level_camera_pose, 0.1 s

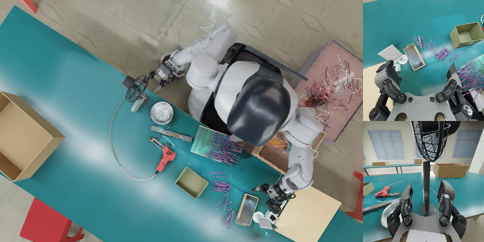R -167 1454 277, -67 -30 -67, -71 0 71, 68. L 412 1433 -320, -59 58 -56, -69 -1 72, 121. Camera 1649, 0 100 6, 100 0 0
R458864319433470433429500571068 L603858170441558444431499572121

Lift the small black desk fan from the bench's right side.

R452862315433469432429499571067
